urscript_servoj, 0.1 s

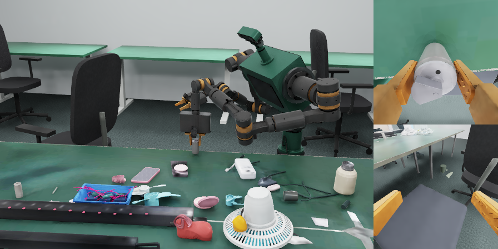R joints 106 -85 66 140 -28 -56 -158, 357 -419 100, 94 1 -35, 2 -100 2, 72. L joints -22 107 -18 -65 -70 105 -137, 432 31 61, 0 0 -100, 86 -52 0, 34. Camera 1070 1679 799, -32 -88 -34, -94 34 0
servoj([1.8501, -1.4791, 1.1554, 2.4420, -0.4886, -0.9767, -2.7632]) # right
rq_move(0) # right
servoj([-0.3910, 1.8738, -0.3190, -1.1394, -1.2236, 1.8271, -2.3931]) # left
rq_move(134) # left

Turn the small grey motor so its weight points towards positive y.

servoj([1.8605, -1.4748, 1.1544, 2.4462, -0.4842, -0.9906, -2.7634]) # right
rq_move(2) # right
servoj([-0.3781, 1.8711, -0.3077, -1.1405, -1.2152, 1.8157, -2.3877]) # left
rq_move(255) # left
